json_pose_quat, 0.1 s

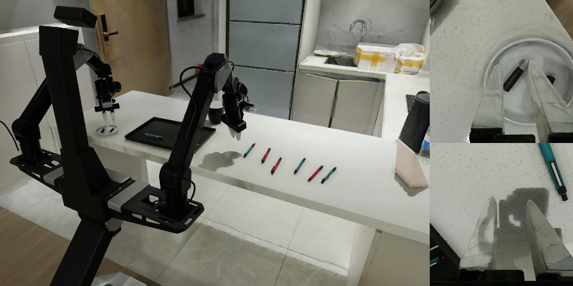R 472 -306 69, 30 -3 -95, -43 -90 -11, 26. L 356 288 56, -24 -32 -92, -80 60 0, 22. Camera -577 -764 662, 78 41 -48, 47 -88 0
{"right": {"position": [0.472, -0.306, 0.069], "rotation": [0.021, -0.963, 0.224, -0.149], "gripper": 0.026}, "left": {"position": [0.356, 0.288, 0.056], "rotation": [0.183, 0.438, -0.876, 0.091], "gripper": 0.022}}

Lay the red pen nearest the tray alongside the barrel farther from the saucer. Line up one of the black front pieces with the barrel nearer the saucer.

{"right": {"position": [0.480, -0.347, 0.068], "rotation": [0.016, -0.977, 0.155, -0.144]}, "left": {"position": [0.350, 0.309, 0.056], "rotation": [0.169, 0.397, -0.899, 0.073], "gripper": 0.024}}
